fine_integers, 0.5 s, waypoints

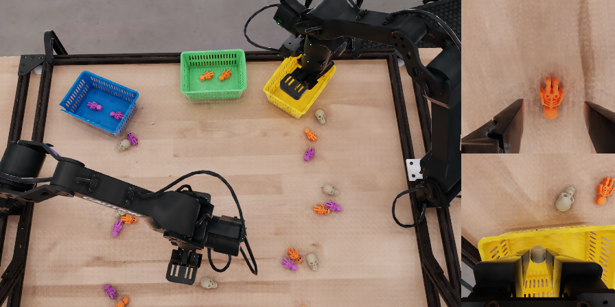R 277 -213 42, 0 -2 -100, -74 67 -1, 19. L -98 61 33, 0 0 -100, -98 19 0, 38. Camera -271 -28 1006, 36 0 -93, -2 -100 -1
27657,-21262,4192,12692,-28673,241,1875,-9812,6076,3287,19995,-24169,-16,3809

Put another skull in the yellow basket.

27646,-21276,3376,12678,-28649,230,0,-9735,6065,2267,19903,-24158,-68,3872
